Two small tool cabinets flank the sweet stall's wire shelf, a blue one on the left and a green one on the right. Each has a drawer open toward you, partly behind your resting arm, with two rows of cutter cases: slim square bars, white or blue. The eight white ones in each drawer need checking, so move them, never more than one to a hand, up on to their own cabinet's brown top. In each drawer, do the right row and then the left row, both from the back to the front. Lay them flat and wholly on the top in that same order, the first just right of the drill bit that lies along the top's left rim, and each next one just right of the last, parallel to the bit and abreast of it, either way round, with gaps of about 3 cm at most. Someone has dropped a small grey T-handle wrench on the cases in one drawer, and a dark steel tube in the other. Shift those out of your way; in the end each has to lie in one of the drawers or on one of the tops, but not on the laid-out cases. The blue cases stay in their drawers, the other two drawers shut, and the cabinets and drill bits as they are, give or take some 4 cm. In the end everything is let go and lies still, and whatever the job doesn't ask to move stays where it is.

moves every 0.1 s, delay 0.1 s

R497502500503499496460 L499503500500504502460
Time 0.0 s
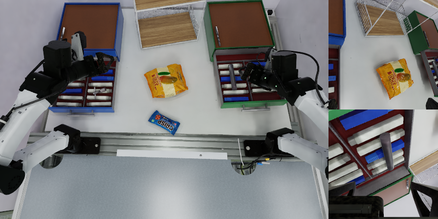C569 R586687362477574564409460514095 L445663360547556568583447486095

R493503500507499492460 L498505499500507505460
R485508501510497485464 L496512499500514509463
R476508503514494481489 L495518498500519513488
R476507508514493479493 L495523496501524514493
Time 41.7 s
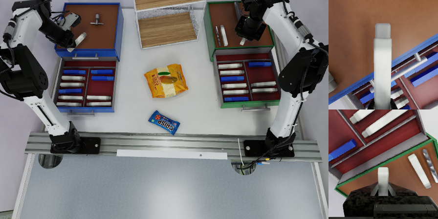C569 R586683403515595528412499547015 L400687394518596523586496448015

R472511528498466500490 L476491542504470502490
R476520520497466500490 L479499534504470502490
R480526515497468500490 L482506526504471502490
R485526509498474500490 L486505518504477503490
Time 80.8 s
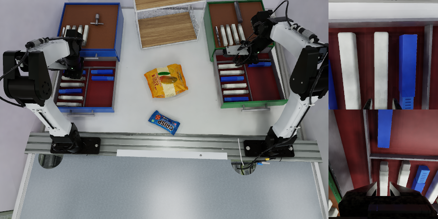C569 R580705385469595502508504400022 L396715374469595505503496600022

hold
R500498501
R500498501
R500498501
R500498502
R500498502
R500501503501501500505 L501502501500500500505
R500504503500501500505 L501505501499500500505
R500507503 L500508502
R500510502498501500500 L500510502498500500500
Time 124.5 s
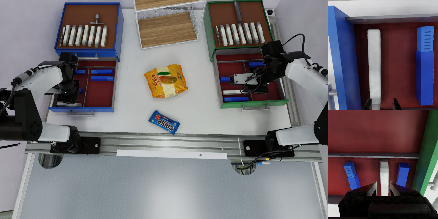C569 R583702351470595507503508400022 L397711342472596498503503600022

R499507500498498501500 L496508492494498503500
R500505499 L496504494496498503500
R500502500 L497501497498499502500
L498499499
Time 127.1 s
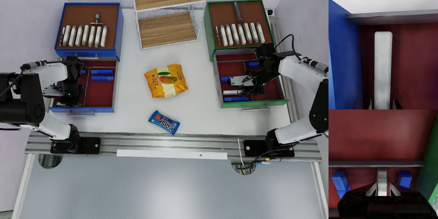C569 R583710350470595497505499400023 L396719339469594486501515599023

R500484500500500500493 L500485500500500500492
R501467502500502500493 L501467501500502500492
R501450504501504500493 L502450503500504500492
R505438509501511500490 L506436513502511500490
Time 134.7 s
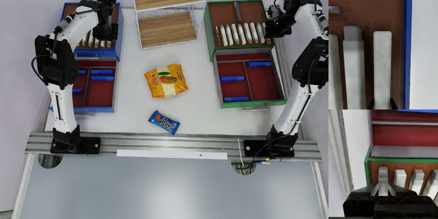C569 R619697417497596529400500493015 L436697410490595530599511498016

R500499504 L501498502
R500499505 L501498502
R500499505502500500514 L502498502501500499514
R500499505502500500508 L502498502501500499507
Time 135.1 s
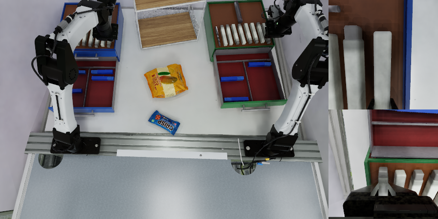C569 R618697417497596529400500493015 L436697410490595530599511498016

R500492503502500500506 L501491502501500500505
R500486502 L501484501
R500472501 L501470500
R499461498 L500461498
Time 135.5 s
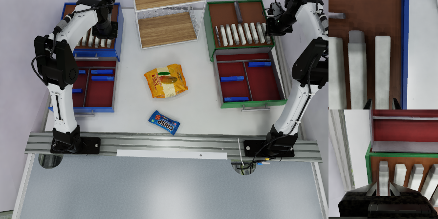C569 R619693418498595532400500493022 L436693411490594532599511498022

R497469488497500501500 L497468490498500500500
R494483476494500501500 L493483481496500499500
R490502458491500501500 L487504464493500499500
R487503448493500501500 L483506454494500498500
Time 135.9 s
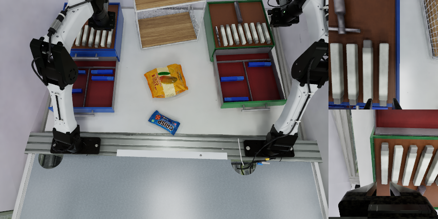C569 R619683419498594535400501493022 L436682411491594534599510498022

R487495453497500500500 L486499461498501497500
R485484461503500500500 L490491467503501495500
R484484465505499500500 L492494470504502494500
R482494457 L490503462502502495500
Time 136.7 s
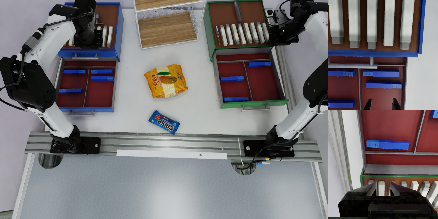C569 R612683394496596529400499492022 L427681387494595530600506501022

R488498469 L493505475500503496500
R491498477 L497503483501503497500
R493500480 L498506486500504497500
R494503481 L499508488500504497500
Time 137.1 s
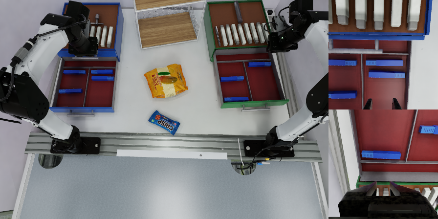C569 R609682387496595530400498492022 L424680379496595531600504501022

R494504481 L499509488499504497500
R495503482 L499508489500503497500
R495502483 L500507491500503497500
R495502484 L500508491500503497500
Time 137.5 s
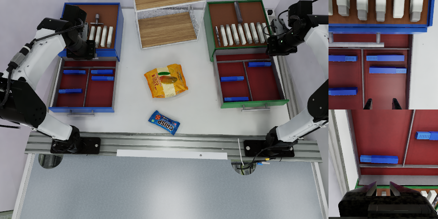C569 R608682383496595530400498492022 L422681376497595531600503501022

R496503485 L500508493500503498500
R496503487 L501509494499503498500
R497503488 L501508495499503498500
R497504489 L502508496499503498500
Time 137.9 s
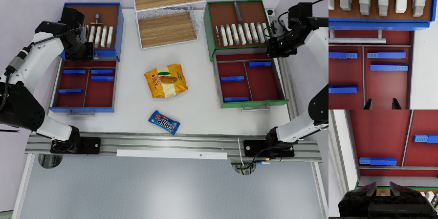C569 R607682381496595531400498492022 L422681374498595531600502501022

R498504490 L501508497499503498500
R498503491 L502508497500503498500
R498503492 L502507498500503498500
R498503492 L502507498500503498500
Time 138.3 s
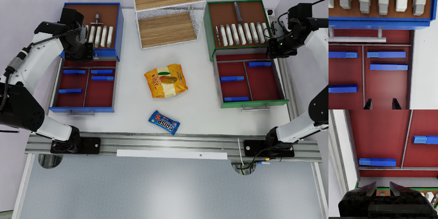C569 R607682381496595531400498492022 L421682373498595531600502501022

R498503492 L503506499500503498500
R498502493 L502506499499503499500
R499501496 L502504500
R500501498 L501502500
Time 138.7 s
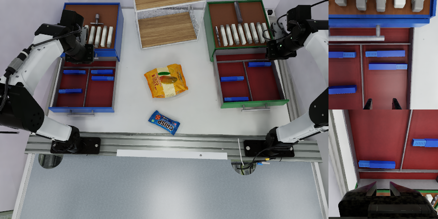C569 R607683379496595530400499492022 L422683373500595531600500499022

hold
hold
hold
hold
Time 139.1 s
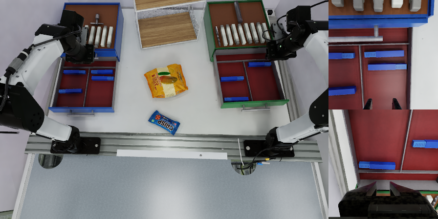C569 R607683379496595530400499492022 L422683373501595531600500498022

hold
hold
hold
hold
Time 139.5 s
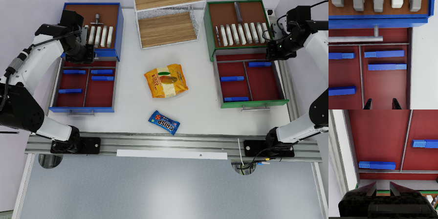C569 R607683379496595530400499492022 L422683373501595531600500498022

hold
hold
hold
hold
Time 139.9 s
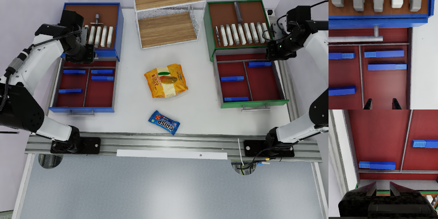C569 R607683379496595530400499492022 L422683373501595531600500498022

hold
hold
hold
hold
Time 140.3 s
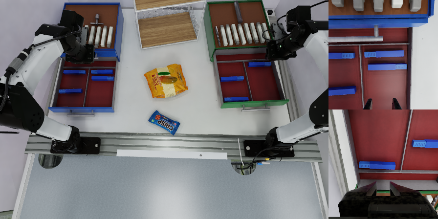C569 R607683379496595530400499492022 L422683373501595531600500498022

done
